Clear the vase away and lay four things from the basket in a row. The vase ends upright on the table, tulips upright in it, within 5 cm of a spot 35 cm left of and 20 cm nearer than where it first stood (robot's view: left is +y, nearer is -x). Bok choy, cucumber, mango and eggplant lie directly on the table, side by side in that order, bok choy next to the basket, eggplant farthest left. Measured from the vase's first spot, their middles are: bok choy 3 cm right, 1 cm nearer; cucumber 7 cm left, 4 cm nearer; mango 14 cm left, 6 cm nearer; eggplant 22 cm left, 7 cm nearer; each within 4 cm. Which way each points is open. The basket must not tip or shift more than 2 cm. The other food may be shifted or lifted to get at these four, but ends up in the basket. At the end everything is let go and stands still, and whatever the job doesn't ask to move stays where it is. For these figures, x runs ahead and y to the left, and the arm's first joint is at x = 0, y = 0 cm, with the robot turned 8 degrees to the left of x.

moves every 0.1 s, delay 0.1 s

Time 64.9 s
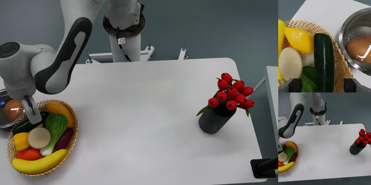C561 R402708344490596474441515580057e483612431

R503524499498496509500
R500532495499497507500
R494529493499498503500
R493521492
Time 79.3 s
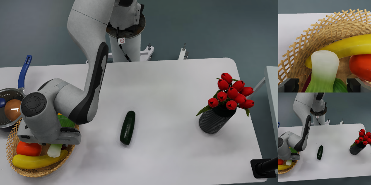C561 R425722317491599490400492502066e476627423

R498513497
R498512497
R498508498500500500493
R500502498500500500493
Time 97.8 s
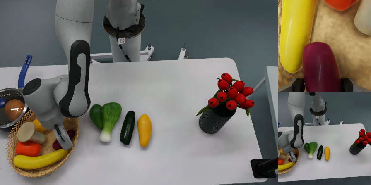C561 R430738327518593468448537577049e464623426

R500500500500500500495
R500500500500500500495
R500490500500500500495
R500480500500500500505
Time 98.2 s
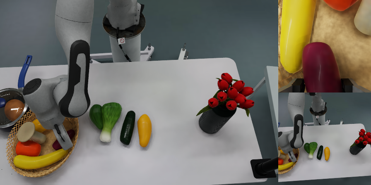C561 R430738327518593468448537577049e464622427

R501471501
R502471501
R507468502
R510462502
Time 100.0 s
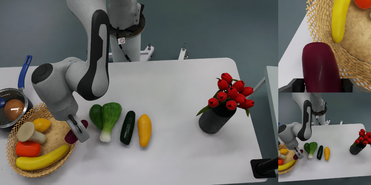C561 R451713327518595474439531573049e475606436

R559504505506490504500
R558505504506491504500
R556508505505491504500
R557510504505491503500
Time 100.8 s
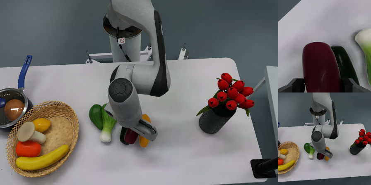C561 R502720331512599495417513554049e494609435

R555513501505491503500
R553514501505491503500
R537522501505492503500
R521529500504494503500
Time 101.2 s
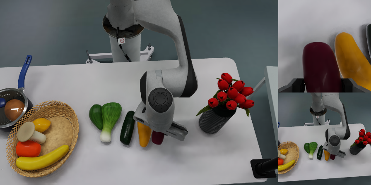C561 R526726333507600504410505543049e503616433

R505527498502496501500
R503518498
R502511499
R501512500501499500500
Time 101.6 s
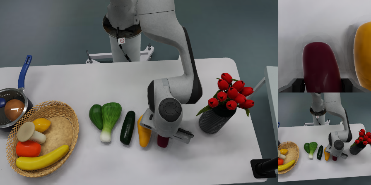C561 R529736333504600507408502538049e506623429

R501509499500499500514
R501503498500500500510
R500500500500500499506
hold
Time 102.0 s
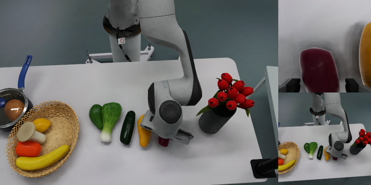C561 R530738332504600507407501538059e506625428

hold
hold
hold
hold
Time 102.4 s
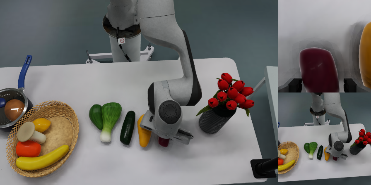C561 R530738332505600507407502538057e506624428

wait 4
R499488499
R499477498
R491460503498499501522
R484453509496497502522
R473457522491494502509
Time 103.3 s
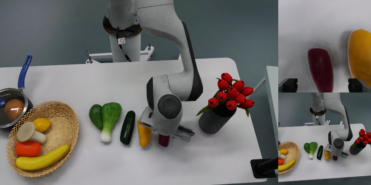C561 R527726332505600505407503536075e504617432

R467465529487491501500
R471481527489493501500
R481487518494496501500
R494495504498498501500
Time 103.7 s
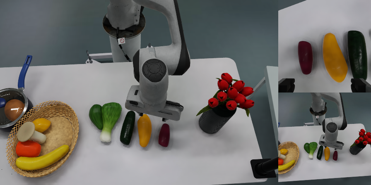C561 R516713342504599491404506526077e498600445

hold
hold
hold
hold
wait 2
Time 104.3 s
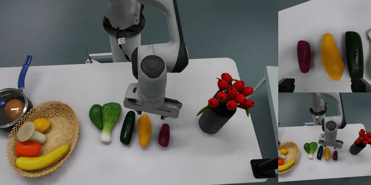C561 R515712343504599490403506525077e497599446

hold
hold
hold
hold
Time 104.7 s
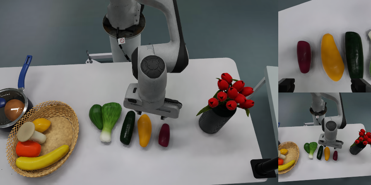C561 R515712343503599490403506525077e497599446

hold
hold
hold
hold
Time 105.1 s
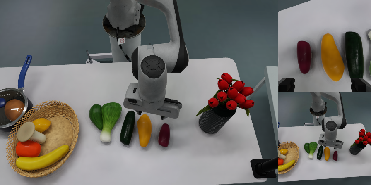C561 R515712343503599490403506525077e497599446

done
